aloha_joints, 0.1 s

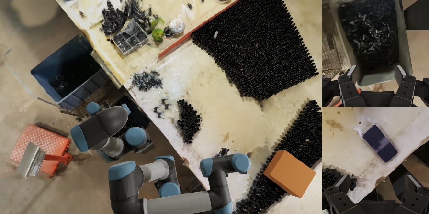R joints -204 -117 116 -88 -91 17, 324 -190 306, -2 -1 -100, -65 -76 2, 85. L joints -91 -82 155 -163 -90 91, -131 468 -33, 0 0 -100, -3 -100 0, 60. Camera 65 11 1457, 13 20 -97, 85 -53 0
[-1.585, -1.431, 2.698, -2.837, -1.570, 1.590, 0.70, -3.556, -2.042, 2.019, -1.538, -1.586, 0.290, 1.00]

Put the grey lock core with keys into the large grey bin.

[-1.586, -1.434, 2.696, -2.836, -1.570, 1.589, 0.70, -3.556, -2.042, 2.019, -1.538, -1.586, 0.290, 1.00]
